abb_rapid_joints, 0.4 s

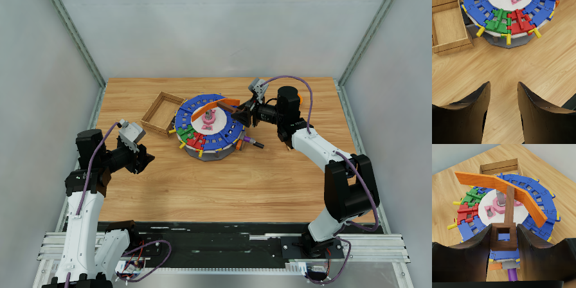R joints 16 94 63 18 -45 -4, 408 -52 213, 44 88 -19, 88 -47 -10, 34. L joints 7 46 48 -39 40 27, 244 238 213, 68 -56 -47, -64 -77 0, 39. Camera -142 -3 941, 50 2 -86, 2 -100 -2
T_ROB_R: MoveAbsJ [16.4,93.8,62.8,17.7,-45.0,-4.3], vmax, fine, tool0;
T_ROB_R: g_MoveTo 34.0;
T_ROB_L: MoveAbsJ [6.8,46.0,47.5,-39.0,40.3,27.0], vmax, fine, tool0;
T_ROB_L: g_MoveTo 38.9;

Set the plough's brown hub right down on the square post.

T_ROB_R: MoveAbsJ [17.5,96.1,68.5,14.0,-48.1,-11.1], vmax, fine, tool0;
T_ROB_R: g_MoveTo 17.1;
T_ROB_L: MoveAbsJ [6.9,45.5,46.9,-37.9,40.5,26.8], vmax, fine, tool0;
T_ROB_L: g_MoveTo 39.7;
